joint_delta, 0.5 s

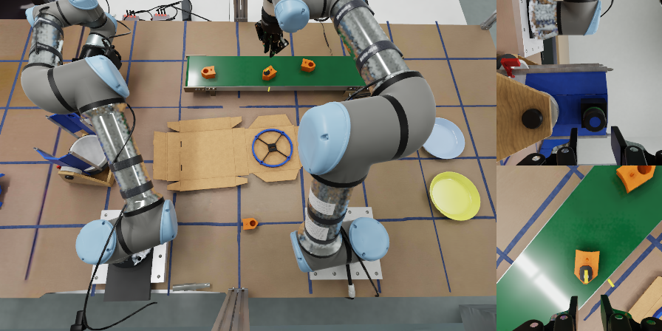R joints 100 -64 74 -102 -89 59, 646 -122 223, 0 0 -100, -74 -67 0, 24. L joints -71 -152 -40 -168 116 89, 495 528 203, -99 11 0, 0 0 100, 35. Camera -30 -29 987, 31 -1 -95, -1 -100 1

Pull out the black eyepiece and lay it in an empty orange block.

L518583343574518500509
